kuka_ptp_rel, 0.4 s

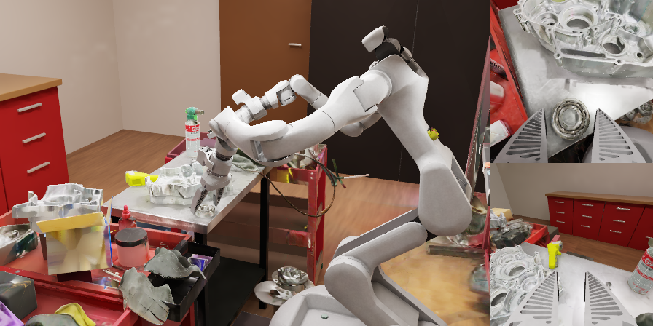R joints -35 -32 -3 -122 45 -69 -4, 671 -175 185, 80 32 -50, 37 -93 0, 48. L joints -5 63 64 -113 -111 58 42, 538 173 28, 39 -18 -90, -43 -90 0, 89. Camera -211 1664 797, 35 -87 -34, -93 -37 0

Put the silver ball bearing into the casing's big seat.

R: GRIP(49.3)
L: PTP_REL {A1 -1.38, A2 0.31, A3 1.87, A4 -0.11, A5 0.01, A6 -0.91, A7 -0.44}
L: GRIP(90.8)
